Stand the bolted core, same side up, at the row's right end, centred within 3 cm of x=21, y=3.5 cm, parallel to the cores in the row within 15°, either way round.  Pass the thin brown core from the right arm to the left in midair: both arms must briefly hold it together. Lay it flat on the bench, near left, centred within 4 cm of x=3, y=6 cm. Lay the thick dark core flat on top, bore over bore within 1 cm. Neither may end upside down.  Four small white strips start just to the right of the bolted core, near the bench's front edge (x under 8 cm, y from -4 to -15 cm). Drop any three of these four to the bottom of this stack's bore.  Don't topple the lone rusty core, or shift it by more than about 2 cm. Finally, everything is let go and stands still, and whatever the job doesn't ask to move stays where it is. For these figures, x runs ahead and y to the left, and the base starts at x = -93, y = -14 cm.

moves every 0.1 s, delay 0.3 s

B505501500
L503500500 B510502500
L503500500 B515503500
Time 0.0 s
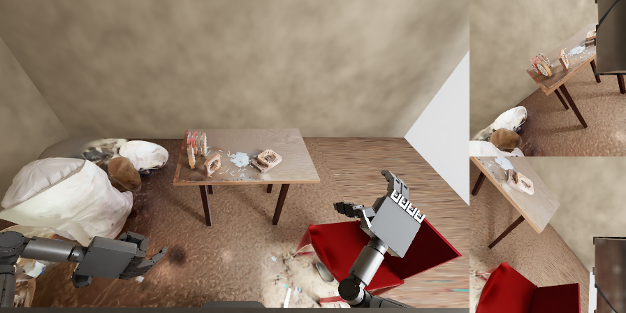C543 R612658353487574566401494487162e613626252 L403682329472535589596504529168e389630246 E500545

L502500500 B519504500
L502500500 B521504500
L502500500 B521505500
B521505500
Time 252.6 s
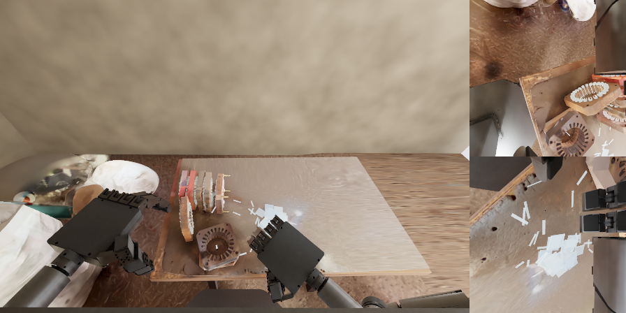C544 R531668308512595529502529404052e628612263 L444632305511599491462512591131e357607261 E500545

R499501499500498499500e501498503
R496503497498493497500e502492513
R494506494496487494500e505483523
R499509493495484490500e506475530
R508511493494483487500e507469532
R516512493493484485500e508466530
R523511494493488485500e507467525
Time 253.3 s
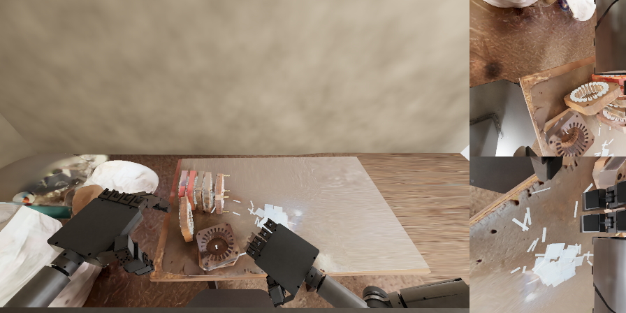C544 R529671306515595526516524404052e630607269 L444632305511599491462512591131e357607260 E500545

R523509496494492488500e506473519
R516505499496495493500e504483511
R507501500499498497500e502493504
hold
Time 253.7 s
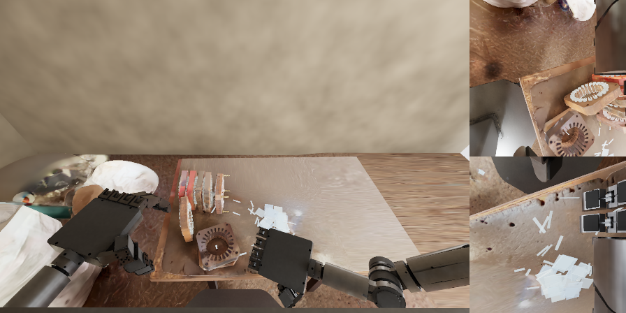C544 R536676302529594520539507408052e633595280 L444632305511599491462512591131e357607260 E500545

hold
hold
hold
R499502501
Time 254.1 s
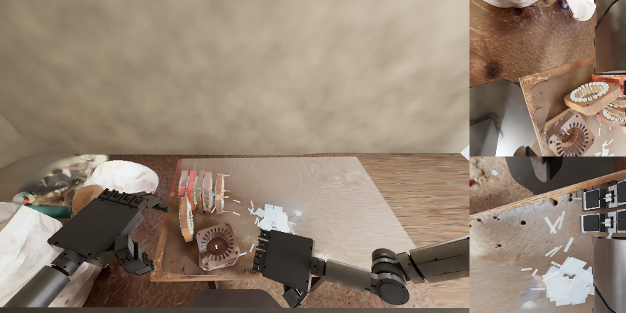C544 R539677301533593518542503409052e634591282 L444632305511599491462512591131e357607260 E500545

R498504501
R498505501500501500500
R497504500e502512490
R498504500e504513488
R499503500
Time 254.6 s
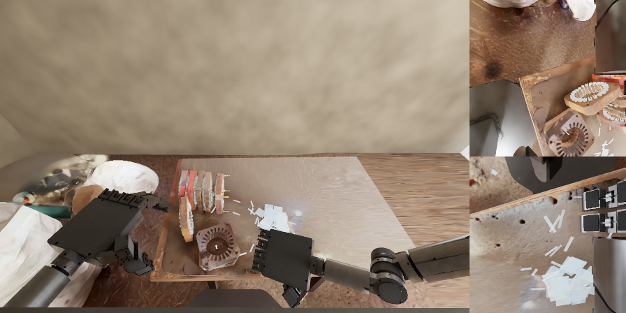C544 R539678302533593518542503409052e633592282 L444632305511599491462512591131e357607260 E500545

R499503500
R499502500
R499502500
R499503500e500506495
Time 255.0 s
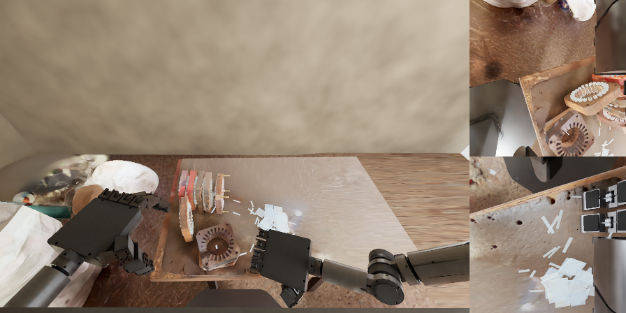C544 R538679302533593518541503409052e634595279 L444632305511599491462512591131e357607260 E500545

R499503500e501507494
R499502500
R499502501
hold
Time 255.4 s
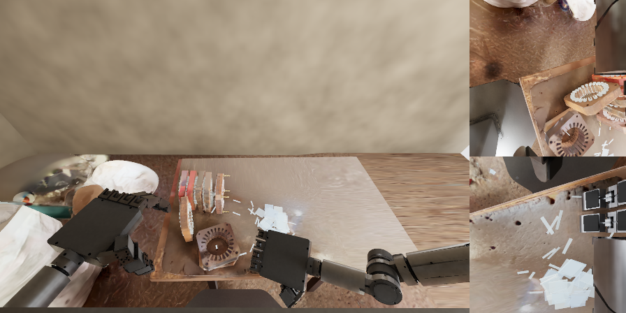C544 R538680302533593518541503409052e633596279 L444632305511599491462512591131e357607260 E500545

R499501500
R499502500
R499502500
R499502500e500505496
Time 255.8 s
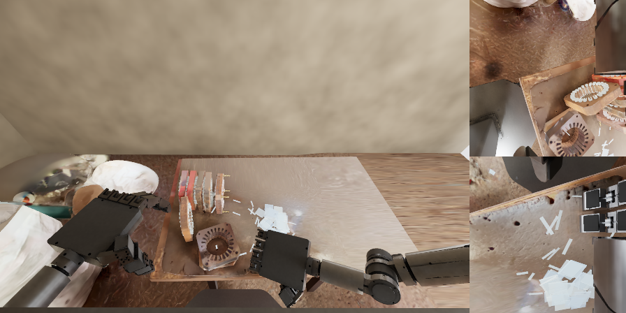C544 R537681303533593518541503409052e633597278 L444632305511599491462512591131e357607260 E500545

R499502500e500505495
R499502500
R499502500
hold
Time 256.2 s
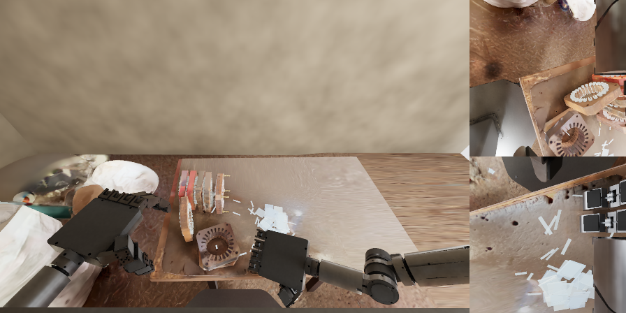C544 R537681303533593518541504409052e633598277 L444632305511599491462512591131e357607260 E500545

hold
hold
hold
hold
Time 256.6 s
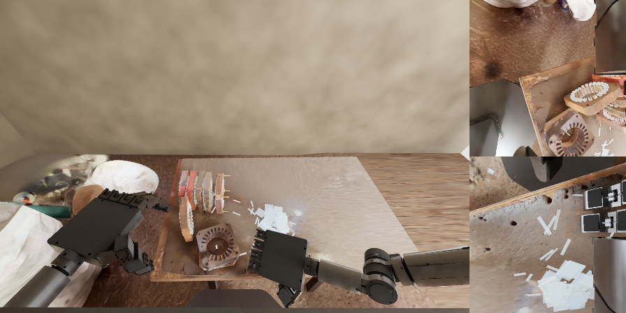C544 R537682303533593518541504409052e633598277 L444632305511599491462512591131e357607260 E500545

R499501498
R499501498
R499500498
R500500498
R500501497
R499501498
R499501498
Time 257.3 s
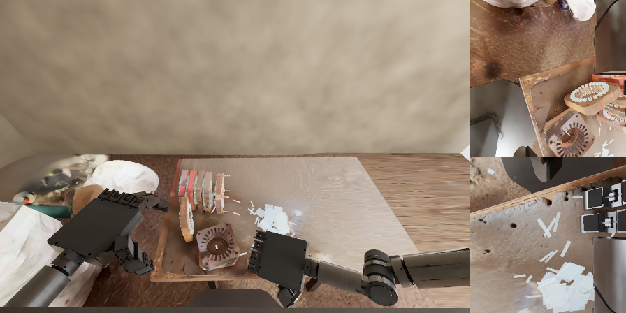C544 R536682302533593519541504409052e632599277 L444632305511599491462512591131e357607260 E500545

hold
hold
hold
hold
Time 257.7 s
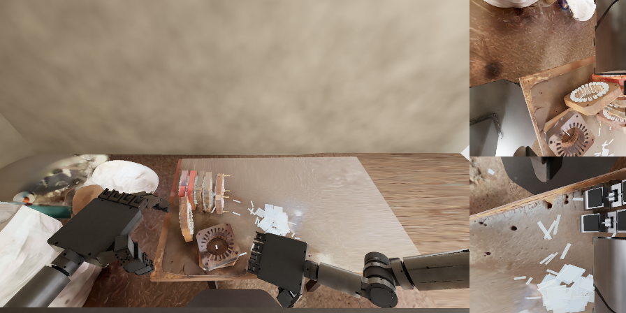C544 R536682301533593519541504409052e632599276 L444632305511599491462512591131e357607260 E500545

R500496500
R500493500
R500494502
R500497503
R500499503
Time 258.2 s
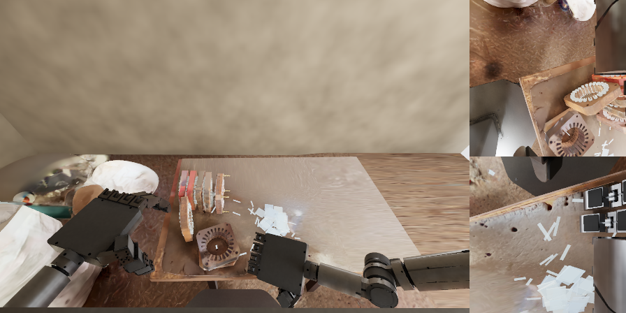C544 R536682301533593518541503409052e633599276 L444632305511599491462512591131e357607260 E500545

R499499503
R499498502
R500500502
R500502502
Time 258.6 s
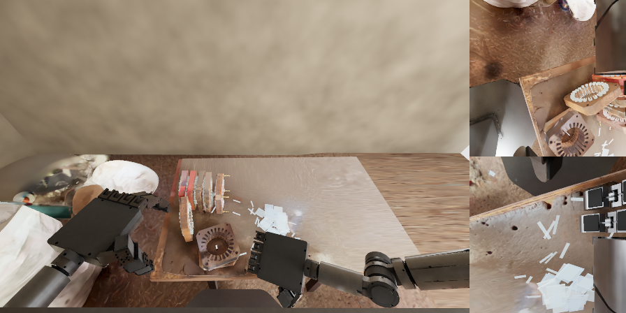C544 R536681301533593518541503409052e633599276 L444632305511599491462512591131e357607260 E500545

R500502501
R500502501
R500502501
R500502501
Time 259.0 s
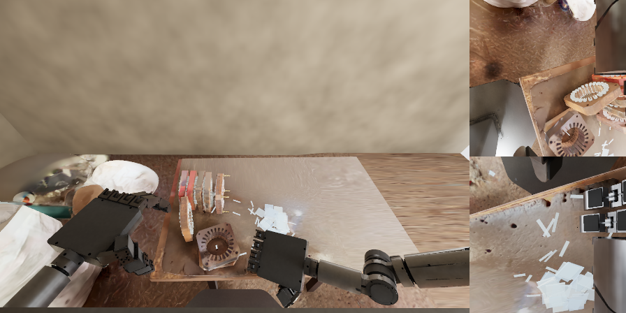C544 R536681302533593517541502409052e633599277 L444632305511599491462512591131e357607260 E500545

R500502500
R500502500
hold
R500502500
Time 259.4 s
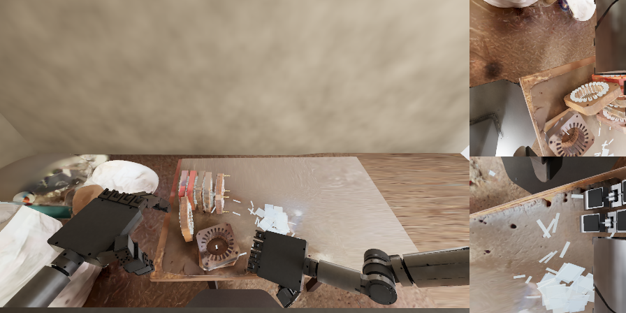C544 R536682302533593517541502409052e632599277 L444632305511599491462512591131e357607260 E500545

R500502500e500504496
Re500504496
hold
hold
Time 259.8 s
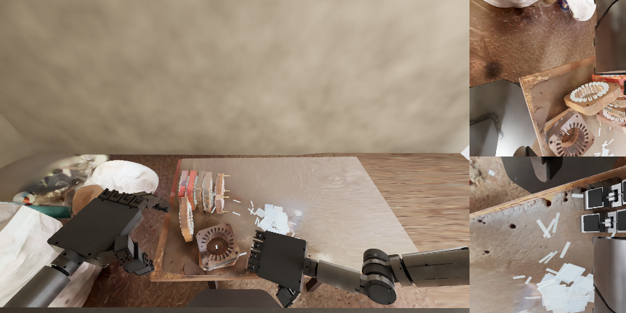C544 R536682303533593518541503409052e632599277 L444632305511599491462512591131e357607260 E500545

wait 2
R500501501
R500501502
hold
R500501501
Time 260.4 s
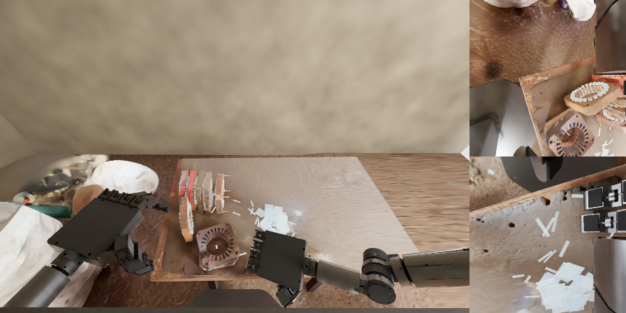C544 R536682303533593518541503409052e632599276 L444632305511599491462512591131e357607260 E500545

R500502500
R500503500
hold
hold
